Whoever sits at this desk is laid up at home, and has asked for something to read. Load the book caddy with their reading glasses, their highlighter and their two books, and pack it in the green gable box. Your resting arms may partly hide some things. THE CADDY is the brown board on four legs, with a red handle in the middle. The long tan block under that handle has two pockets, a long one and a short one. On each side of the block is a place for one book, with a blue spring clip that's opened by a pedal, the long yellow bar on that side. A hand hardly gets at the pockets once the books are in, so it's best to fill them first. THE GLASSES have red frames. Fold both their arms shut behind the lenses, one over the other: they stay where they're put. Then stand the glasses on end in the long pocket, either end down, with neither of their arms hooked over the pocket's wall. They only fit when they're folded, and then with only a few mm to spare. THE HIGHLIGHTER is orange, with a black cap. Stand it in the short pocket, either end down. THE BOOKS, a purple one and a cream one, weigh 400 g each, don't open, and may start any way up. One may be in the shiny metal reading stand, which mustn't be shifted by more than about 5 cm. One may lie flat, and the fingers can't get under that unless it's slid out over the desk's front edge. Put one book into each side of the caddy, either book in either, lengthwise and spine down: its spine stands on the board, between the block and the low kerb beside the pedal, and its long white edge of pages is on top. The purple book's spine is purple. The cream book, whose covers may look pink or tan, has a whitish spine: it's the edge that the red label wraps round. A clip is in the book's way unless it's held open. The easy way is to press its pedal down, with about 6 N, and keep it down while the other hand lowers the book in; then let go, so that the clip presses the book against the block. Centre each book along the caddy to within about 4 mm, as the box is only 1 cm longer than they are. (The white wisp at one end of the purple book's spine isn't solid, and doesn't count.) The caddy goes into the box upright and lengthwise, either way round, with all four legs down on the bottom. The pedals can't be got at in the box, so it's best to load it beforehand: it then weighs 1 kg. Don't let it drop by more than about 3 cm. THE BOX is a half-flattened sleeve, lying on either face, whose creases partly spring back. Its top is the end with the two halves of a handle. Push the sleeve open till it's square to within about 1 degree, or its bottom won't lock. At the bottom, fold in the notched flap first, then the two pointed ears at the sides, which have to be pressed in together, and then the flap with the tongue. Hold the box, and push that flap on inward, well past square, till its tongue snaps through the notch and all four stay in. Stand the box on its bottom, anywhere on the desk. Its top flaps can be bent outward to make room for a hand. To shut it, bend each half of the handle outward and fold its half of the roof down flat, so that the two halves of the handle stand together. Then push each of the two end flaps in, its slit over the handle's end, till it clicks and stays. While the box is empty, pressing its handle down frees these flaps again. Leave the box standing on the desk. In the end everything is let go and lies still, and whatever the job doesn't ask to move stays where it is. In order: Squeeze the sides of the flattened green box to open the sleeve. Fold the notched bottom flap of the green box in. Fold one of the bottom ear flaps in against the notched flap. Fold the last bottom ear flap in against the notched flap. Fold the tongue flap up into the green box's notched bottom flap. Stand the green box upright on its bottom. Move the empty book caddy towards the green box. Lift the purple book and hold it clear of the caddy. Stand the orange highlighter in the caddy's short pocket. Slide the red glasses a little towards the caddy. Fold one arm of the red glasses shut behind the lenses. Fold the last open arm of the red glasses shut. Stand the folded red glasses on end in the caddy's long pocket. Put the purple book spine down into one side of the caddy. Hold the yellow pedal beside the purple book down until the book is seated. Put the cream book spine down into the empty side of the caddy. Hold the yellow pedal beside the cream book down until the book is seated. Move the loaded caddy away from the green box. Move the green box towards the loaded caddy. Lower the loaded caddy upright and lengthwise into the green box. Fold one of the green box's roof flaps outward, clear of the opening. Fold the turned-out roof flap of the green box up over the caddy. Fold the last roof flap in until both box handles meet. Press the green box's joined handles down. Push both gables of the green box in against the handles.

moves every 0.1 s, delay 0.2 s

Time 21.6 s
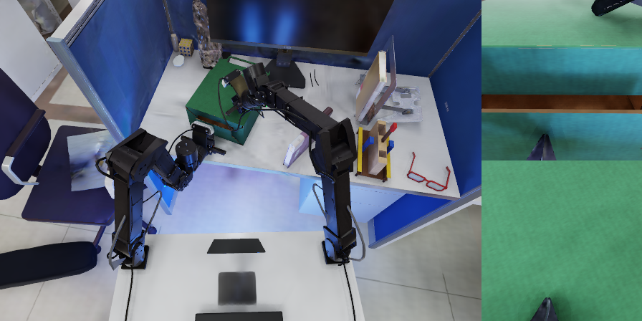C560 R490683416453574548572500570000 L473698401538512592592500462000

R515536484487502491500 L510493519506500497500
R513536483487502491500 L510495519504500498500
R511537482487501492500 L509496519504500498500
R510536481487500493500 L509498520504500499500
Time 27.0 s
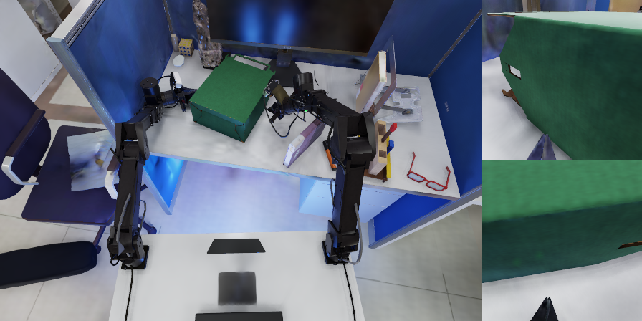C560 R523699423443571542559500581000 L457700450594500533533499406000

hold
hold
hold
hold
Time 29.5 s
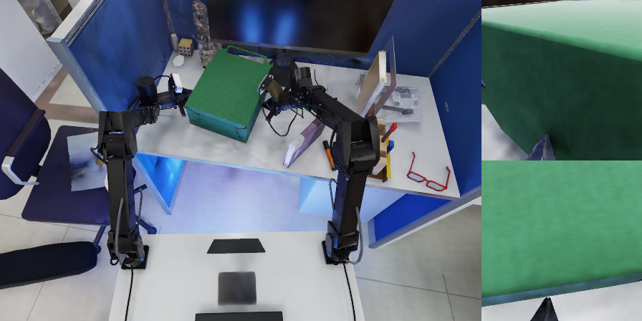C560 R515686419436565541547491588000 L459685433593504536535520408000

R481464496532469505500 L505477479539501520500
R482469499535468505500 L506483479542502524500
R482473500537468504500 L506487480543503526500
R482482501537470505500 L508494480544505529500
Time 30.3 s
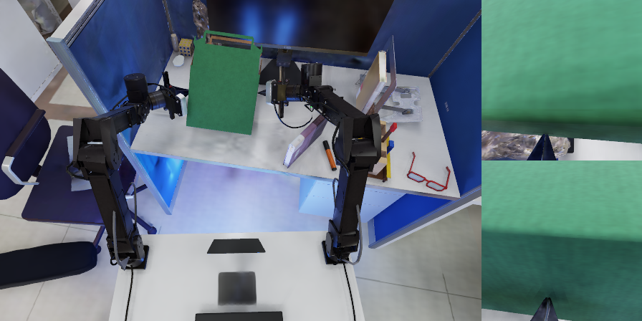C560 R511674422411534531497428569000 L453675425580522556494596471000

R483490504532486495500 L511493489538515524500
R483491505529488494500 L511493490534515521500
R482493505527488493500 L511492492532514519500
R482497504523489494500 L510492493528512516500
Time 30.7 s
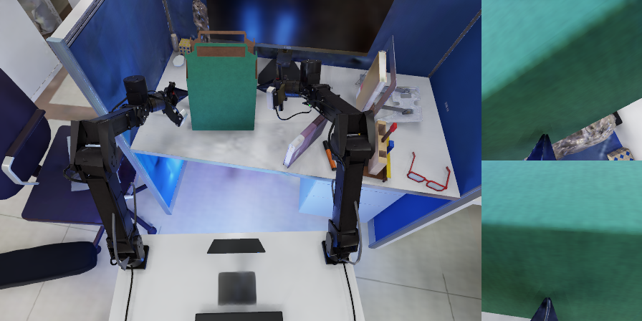C560 R510672428408526529484407534000 L452676424576525559458589516000

R482499503521491494500 L510492494525511514500
R482499503516492496500 L510492495520510511500
R482497503513493497500 L510491495516509508500
R483500501508494498500 L511493495511508504500
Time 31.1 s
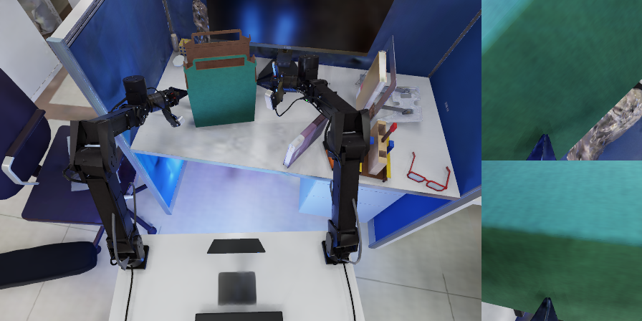C560 R508671433408525529475403504000 L451676425575526560442568544000

R483503500504494499500 L511496496507507502500
R484509498501495500500 L512502497505506500500
R484513496500495501500 L512507497504506499500
R484515494500495502500 L512510495503506499500
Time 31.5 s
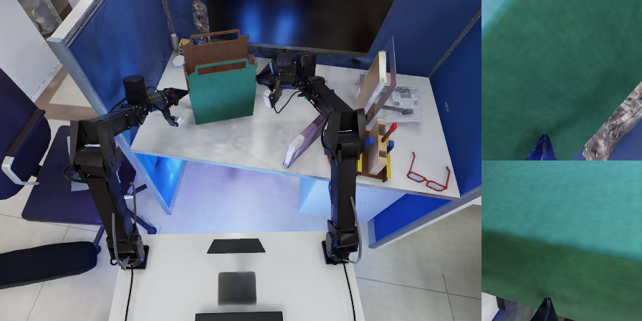C560 R507672437408525530472404493000 L451676425575526561438559552000

R484516492500495502500 L512512494502506499500
R484512490500495502500 L512508493502506498500
R485508490500495502500 L512505493502506498500
R485506490498495502500 L513504492500506498500
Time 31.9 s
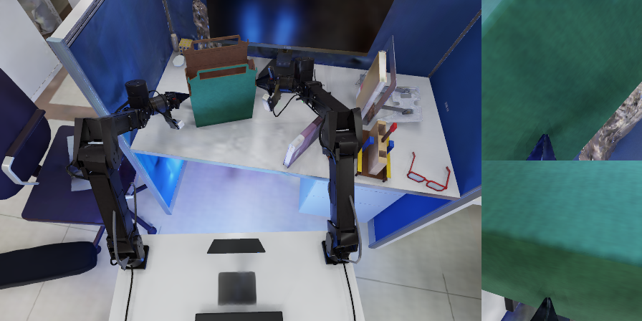C560 R507677438408525531471404492000 L450681426575525561437557553000

R485505489497495501500 L513503491499506498500
R489505492497497500500 L508504493498503499500
R494506496497499500500 L504506496498501500500
R499506499497500499500 L499507497497500500500
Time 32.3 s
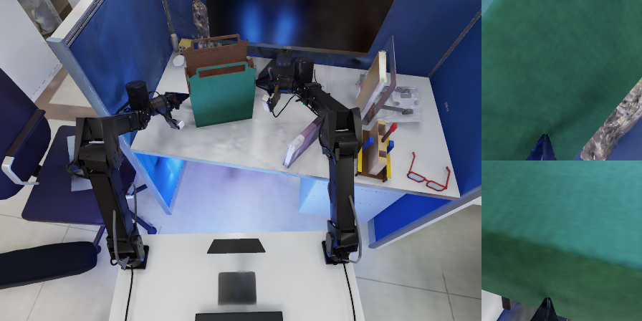C560 R507678438408524531472405490000 L450681427575524562437556554000

R504505501498501499500 L494507498498499500500
R511504502 L488506497
R518501504 L482504497
R522501504 L479502497
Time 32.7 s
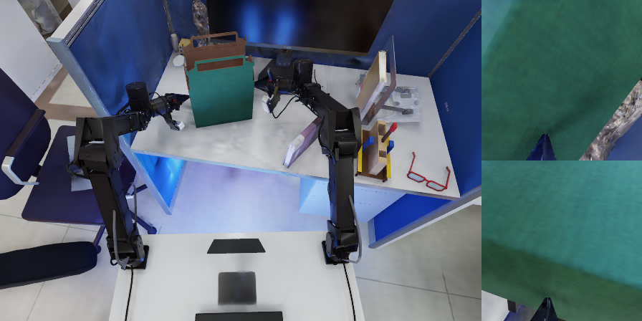C560 R507680438408526531471405492000 L450683426574525562437556553000

R523500504 L480501495
R514500502 L488501495
R505501500 L496500496
L501499497
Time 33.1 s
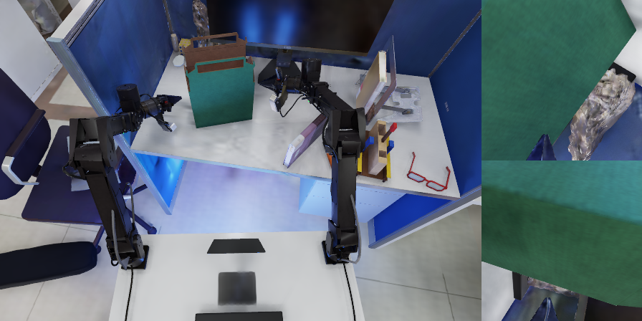C560 R514680440409526532471405492000 L442684426573525563436557552000

L501499497
L500499498
L500499498
L500499498
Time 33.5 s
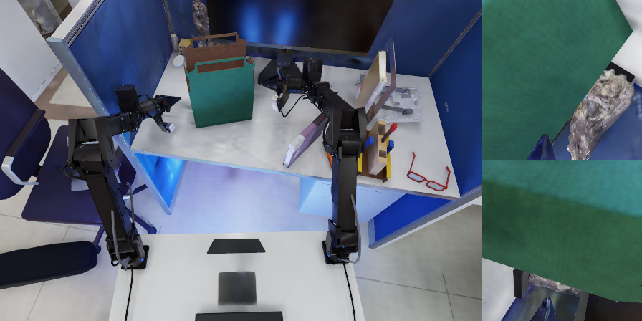C560 R515680440409526532471405492000 L442684425574525562436557552000

hold
R503475498498502500540 L502494481485496493540
R505449496497503500540 L504488464471492486540
R515439490492509502529 L506484455461487481537
R526444485487515503510 L506487452457485480518
R540468478478523505500 L510488451454483479506
R549483473472529506500 L515487451453481480500
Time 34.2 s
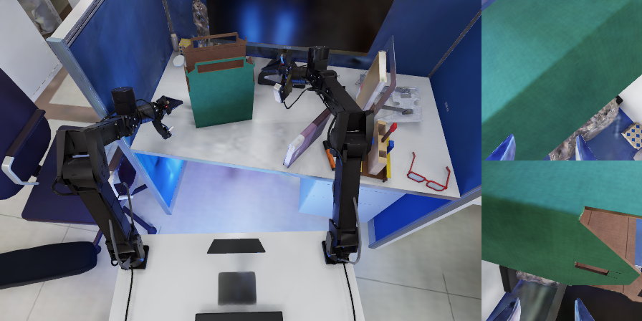C560 R517663437410526534472404500038 L444678411573532560445580525045

R553488470470533508500 L528485455455480481500
R555487468470534510500 L537483459456479482500
R555489467471535512500 L548482465459478484500
R555491466472536514500 L554479469461477485500
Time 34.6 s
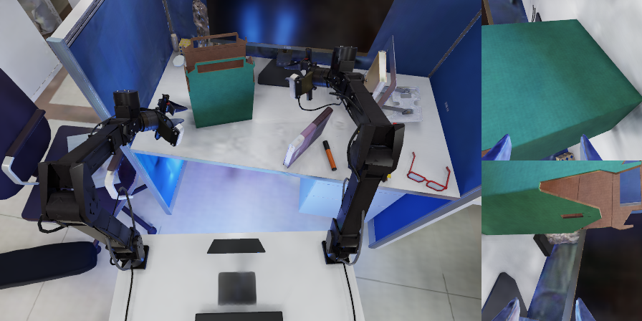C560 R536656426424536553485409539039 L454670393571544555468590470048

R555491465474537515500 L558479473464476486500
R555492465475538516500 L558481475466474486500
R556493464476539517500 L561490479468473486500
R556494463477540518500 L563498484470473487500
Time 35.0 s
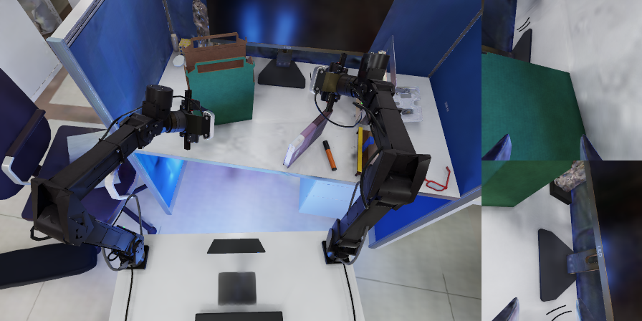C560 R556651414445547569522428566039 L477660381568554551497571429048

R556497462480540518500 L564509490472472488500
R556499462481541519500 L566513493474472488500
R556506462484542519500 L566516495477473488500
R555511461485542519500 L566516495479473488500
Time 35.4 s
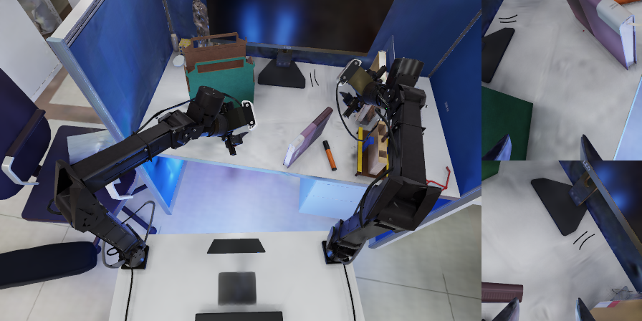C560 R577647401470558576566455561039 L503660375562561550529541414048

R553518463488541518500 L560514496482475489500
R552523464489540517500 L554513497484477489500
R547522467491537515500 L544511499487480491500
R542519471493533513500 L538509499490482492500
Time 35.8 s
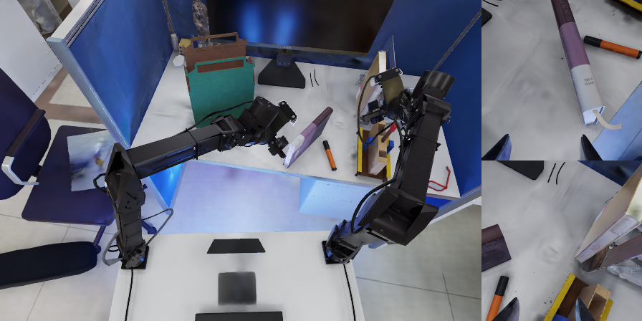C560 R598652387495568573595482524039 L529666372557565551557514419048

R535515475495528510500 L520506500494488495500
R530514479496524508500 L506503502498493498500
R518509487498515505500 L498499505500496500500
R508505494499507502500 L499499506
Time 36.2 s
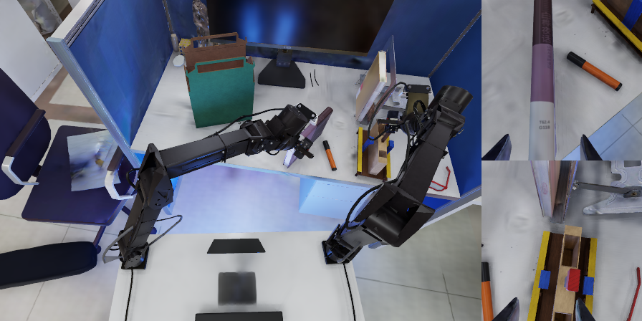C560 R613658378511575565599498486039 L542669371554566552570500428048

R504502498499503500500 L499501504
R503501499 L499502504
R503501499 L499501504
R503500499 L499501504
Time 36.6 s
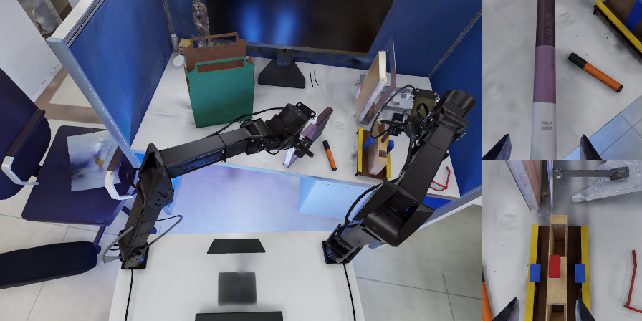C560 R615660376513576563597501478039 L542669371554566553571499429048

R503500499 L499501504
R503501499 L499501504
R504500499 L499501504
R503500499 L499501504
R503500499 L499501503
R503500499 L500500502
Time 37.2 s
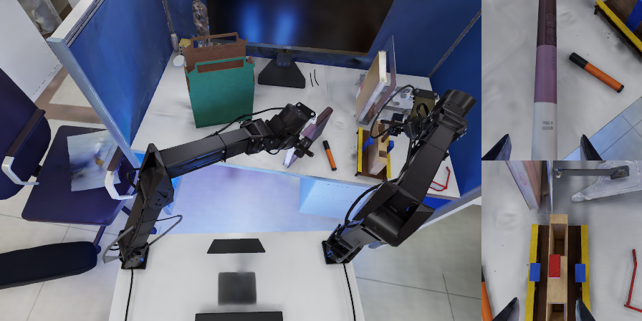C560 R615660376513576563597501478039 L542669371553566553571500430048

R503500499
R503500499
R503500500
R502500500
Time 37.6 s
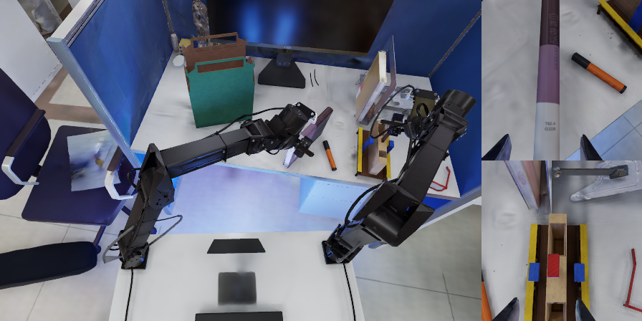C560 R616660375514577563597501477039 L541669372552566554572500430048

hold
hold
R504510509 L505507505
R506520517 L509514510
R507527522 L511520512
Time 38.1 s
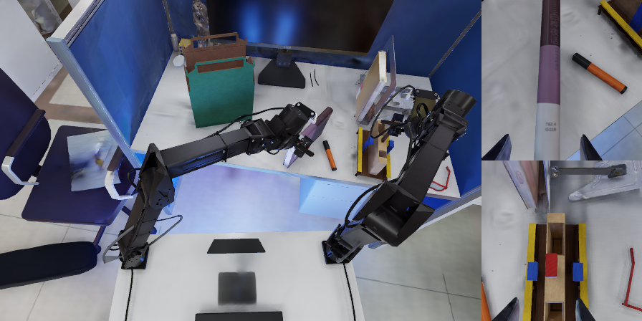C560 R616660376515577562597501477039 L542669372552566554572500431048

R507523522 L511518511
R506514516 L509510506
R503506508502500498460 L508509506
R502501502501500499460 L509509506501501499500
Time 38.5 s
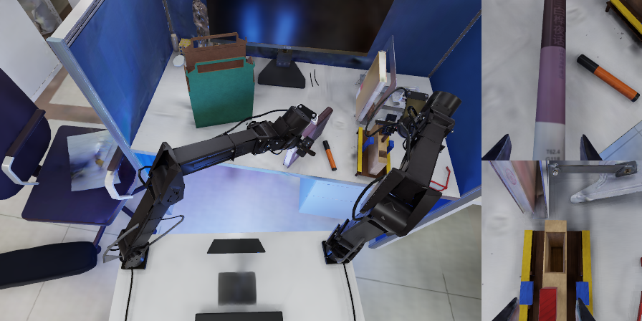C560 R618670383514577562597501477039 L545676377551566555573500432048

R501499501501500499475 L509511506
R501498500501500499491 L506507503
R501498500501500499491 L505504503
R501498501501500499491 L505503503
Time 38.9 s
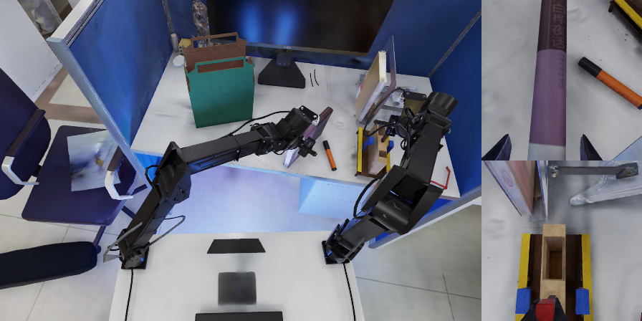C560 R618671384515577562597500477010 L547681379551566555573500432048

L505505503
L505506502
L505505503
R501498500 L505505503
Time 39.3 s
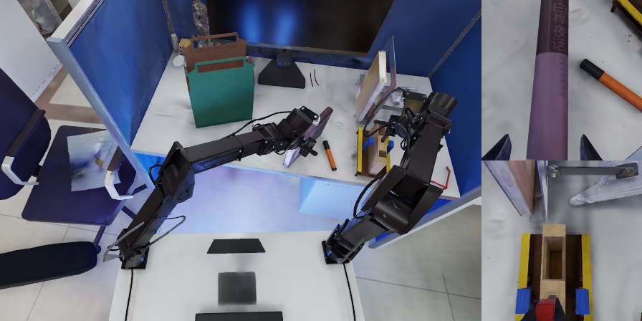C560 R618671384515577562597500477010 L548683381551565556574500432048

L503504502
L502501500500501499460
L502499499500501499460
L502499499500501500466
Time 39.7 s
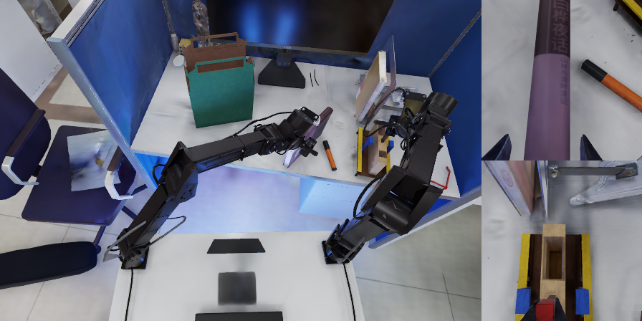C560 R618671384515577562597500477010 L549685382551565556574500432041

L501500498500501500482
L500500498500501500482
L500500498500501500482
L501500498
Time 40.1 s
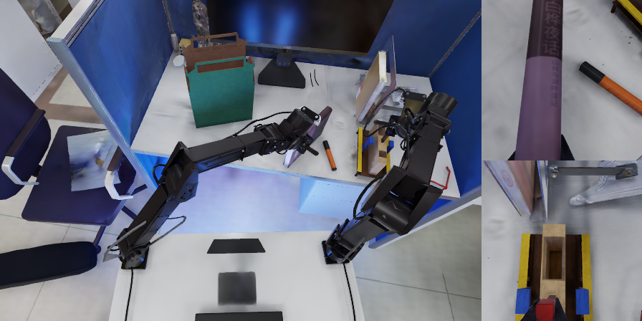C560 R618671384515577563597500477010 L550684382552565556573500432019

hold
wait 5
R499493500 L498481498501500498490
R499487500 L496461498502499497490
R500482500 L488449498499496493490
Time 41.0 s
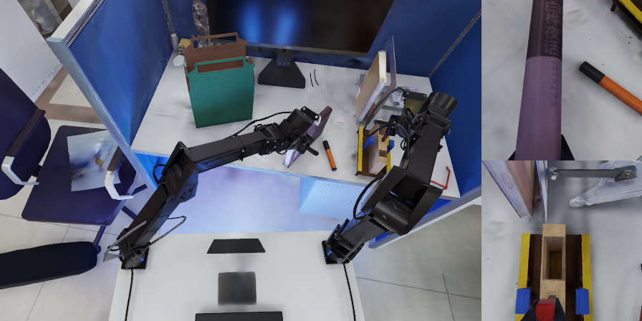C560 R618670384515576563597500477010 L550684382552565555573500432019

R500482500 L484438501497493488490
R494485500498500501490 L473441506490486483490
R490488501498501502490 L462453508482481482490
R476492503496502504490 L450468507472476481490
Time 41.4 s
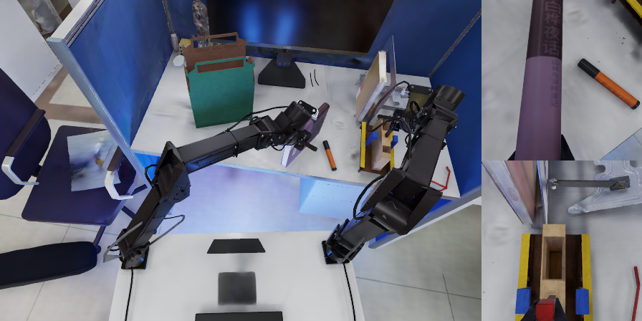C560 R618664384516576564597499477010 L545674379551567553576493435019

R464494505495503505490 L444477506466473480490
R447497508494504505490 L442479504463470479490
R439499509493507504490 L444478503463469478490
R434500510494508503490 L445479501463468478490
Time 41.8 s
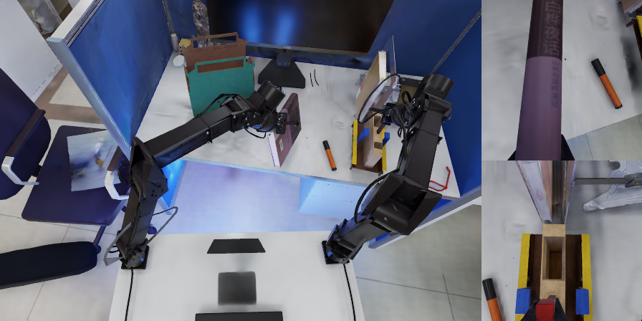C560 R607660386514579560597501476010 L524666381549575544587460470019

R435500509495509502490 L445482501463467479490
R435501510496509500490 L445485501462466479490
R436502511497509499490 L446487501461466479490
R437502510499509498490 L448487499462467478490
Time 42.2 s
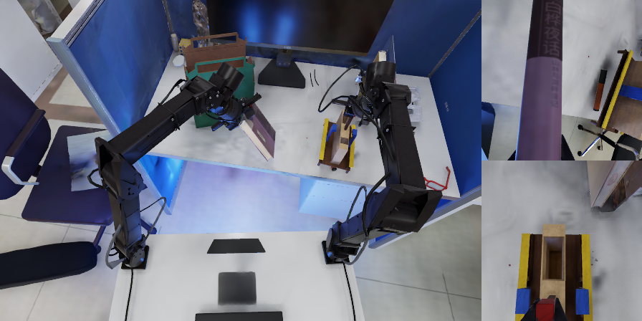C560 R580660390515583554596502471010 L501663381551581530575441531019

R437501510502508497490 L451487498463468478490
R439500510505508496490 L458486497467472479490
R440501511506507496490 L463486498469474480490
R451504510506506496490 L472486497474479481490
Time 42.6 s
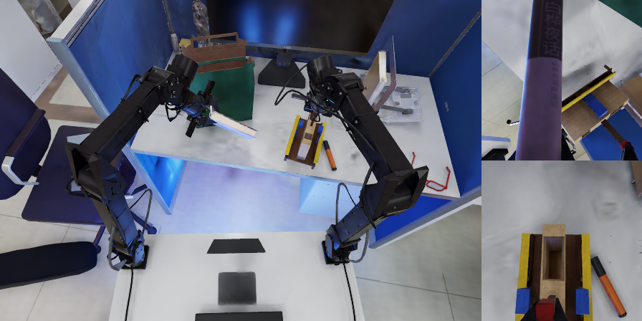C560 R553660393519582554594500467010 L479662382558579519535455582019

R461507508506505496490 L477486496478482482490
R479512505505505496490 L491486494487491486490
R490515505505504497490 L502486494494498490490
R500520504503503497490 L509486494498502492490
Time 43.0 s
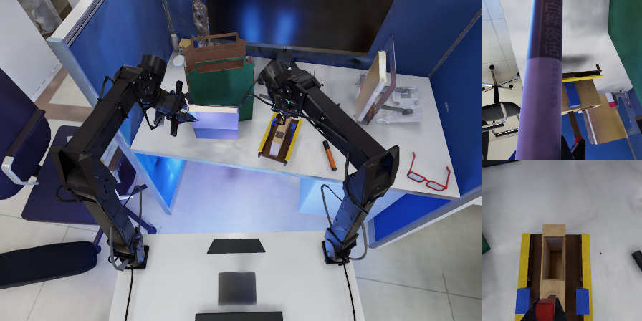C560 R533663395522579558593500464010 L465661383565575516502478598019

R503522503502503497490 L508487494499502492490
R503513502501502498490 L508487495500502493490
R503504502502502498490 L508487496500502493490
R503499502502501497490 L507487496500502493490
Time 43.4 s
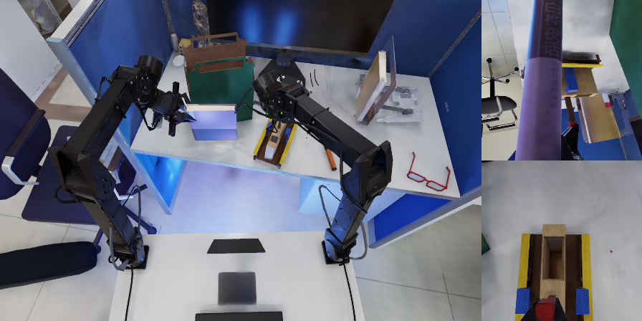C560 R531670396523577559593501462010 L464661382566574515499481598019

R504500501501501497490 L507487496500502493490
R504499500501501497520 L507487496500502493490
R504499500501502497520 L507487496500502493490
R504499500501502497516 L507487496500502493490
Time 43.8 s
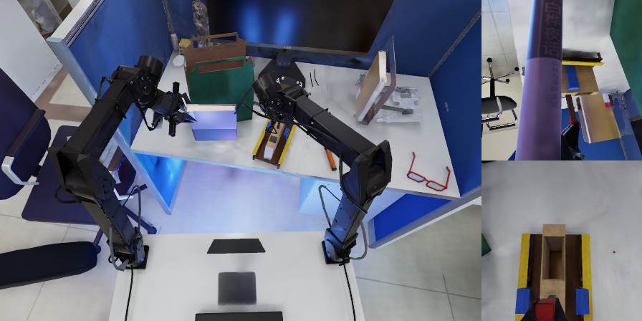C560 R530671397523577560592502462011 L464661382566574515499481598019

R504500499 L506488497500502494490
R504501499 L504492499500501496490
R504501499 L502496499
R504501499 L501498499
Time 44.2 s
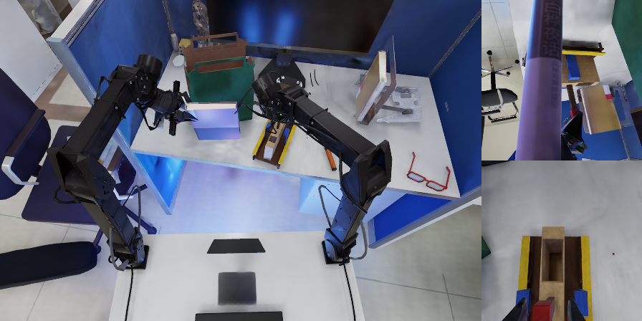C560 R530671397524576560592502462028 L466659381569571514500481598019

R504501498 L501498499
R504501498 L501498499
R503501498 L501498499
R502500499 L501498499
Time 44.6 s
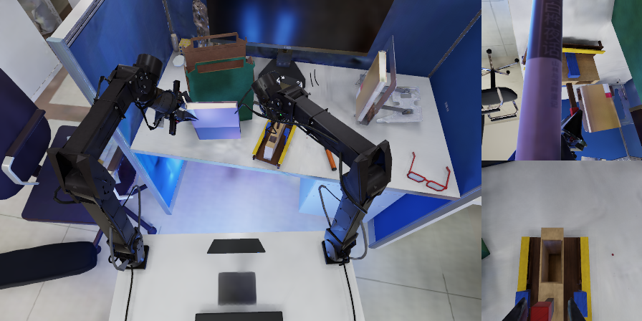C560 R531671397524576561592501461028 L466658381570570514500481598019

R502500499 L501498499
R502500498 L501498499
R502500498
R502500499
R503500499
R503500499
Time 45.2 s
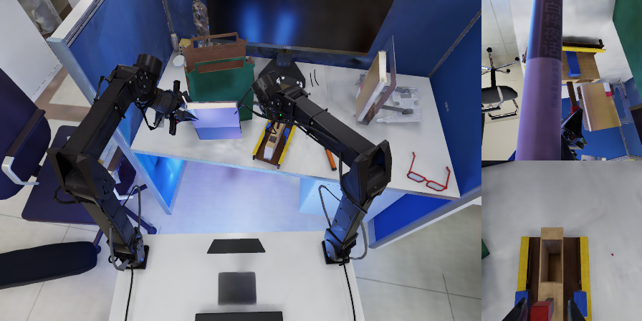C560 R531671397525576561592501461028 L466658381570570514500481598019

R503501499
R503500499
R503500499
R503500499
R503500499
R502500499
R502500499
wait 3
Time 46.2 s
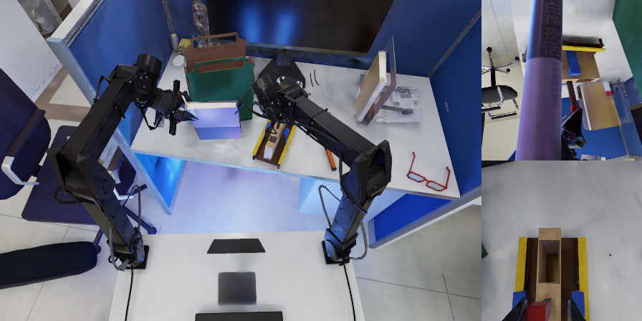C560 R531670397526576560592500461028 L466658381570570514500481598019

R497483492
R494465484
R497459481500504503513
R504464481499508506513
R515480483500516512507
R520494482500522518500
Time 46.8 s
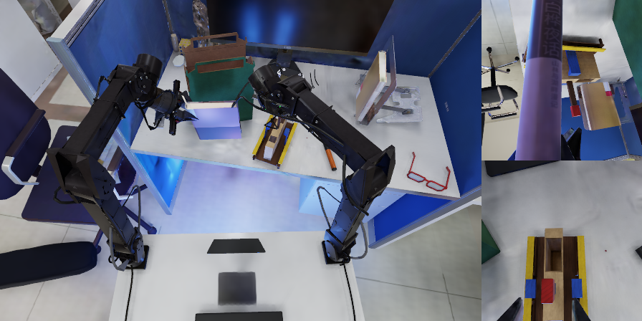C560 R530658392525575561591503459037 L466658381570570514500481598019

R526512482501531526500
R530524481503537531500
R530529482504541533500
R529528484506542534500
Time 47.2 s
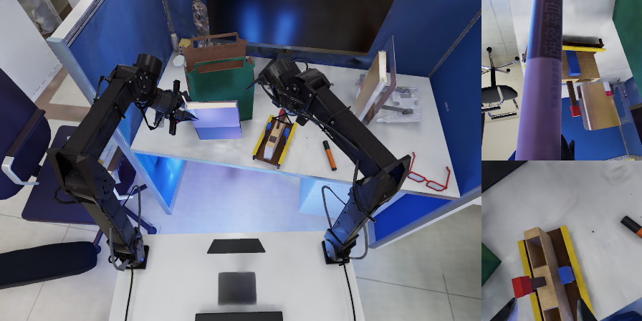C560 R539656386525581553571523433040 L466658381570570514500481598019

R528528484506543533500
R528527484506543533500
R528528485505543533500
R528529485505543532500
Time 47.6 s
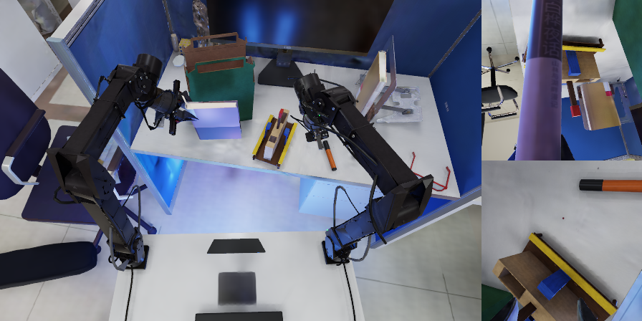C560 R553667380518587546512544411040 L466658381570570514500481598019

R528532485505543532500
R528535485505543532500
R526537486505542530500
R525539488506540529500
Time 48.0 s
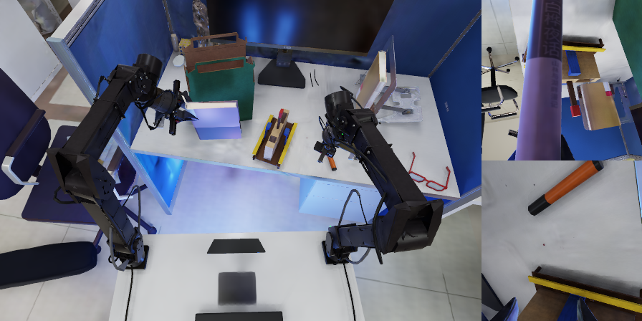C560 R566678373509590542447540425040 L466658381570570514500481598019

R522537490506535527500
R519534492506531525500
R514528495506525521500
R512524495505522517500
